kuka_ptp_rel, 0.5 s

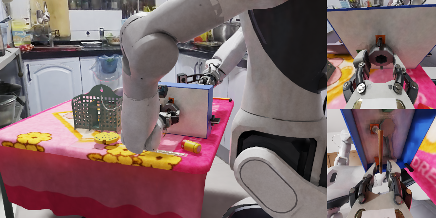R joints -2 -40 -52 -86 74 -42 50, 323 -106 128, -14 96 -24, 4 -24 -97, 26. L joints 36 -61 30 -66 39 -13 59, 374 15 90, 20 -98 2, -98 -20 0, 61. Camera -159 890 395, 52 -81 -28, -84 -54 0

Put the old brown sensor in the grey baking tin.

R: PTP_REL {A1 -1.93, A2 -0.37, A3 2.44, A4 -0.68, A5 -1.70, A6 1.34, A7 -2.08}
R: GRIP(23.2)
L: GRIP(20.4)
